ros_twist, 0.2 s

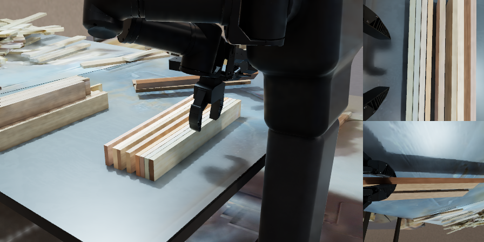R 451 -477 70, 78 -19 -60, 49 -42 77, 14. L 221 76 84, 10 1 -99, 6 -100 0, 94. Camera -306 910 533, 54 -74 -39, -81 -59 0

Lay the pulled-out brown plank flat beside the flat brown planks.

right_twist: {linear: {x: 0.001, y: -0.009, z: -0.053}, angular: {x: 0.00, y: 0.00, z: 0.00}}
right_gripper: {position: 0.000}
left_twist: {linear: {x: 0.000, y: 0.000, z: 0.000}, angular: {x: 0.00, y: 0.00, z: 0.00}}
left_gripper: {position: 0.094}
